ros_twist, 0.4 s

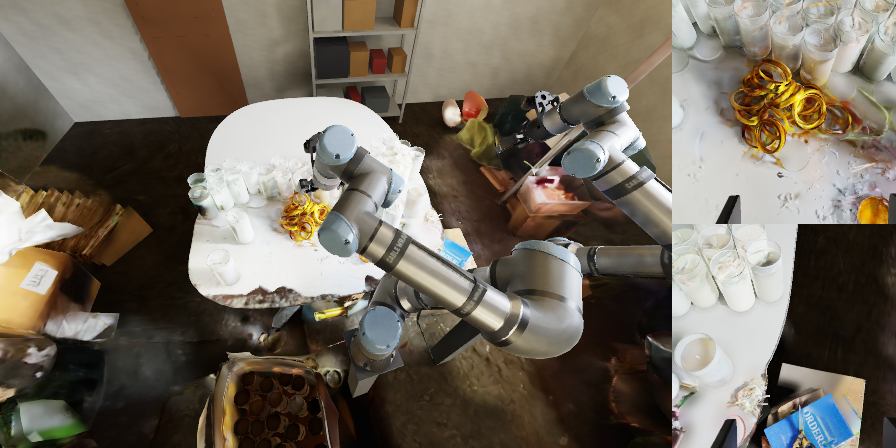R 371 -332 434, 50 2 -87, 1 -100 -2, 88. L 378 324 429, 48 -2 -87, -4 -100 0, 88. Camera -196 467 1023, 58 -19 -79, -31 -95 0

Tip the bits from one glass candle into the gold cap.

right_twist: {linear: {x: 0.000, y: 0.000, z: 0.000}, angular: {x: 0.00, y: 0.00, z: 0.00}}
right_gripper: {position: 0.088}
left_twist: {linear: {x: 0.069, y: 0.272, z: -0.012}, angular: {x: 0.02, y: 0.08, z: -0.04}}
left_gripper: {position: 0.088}
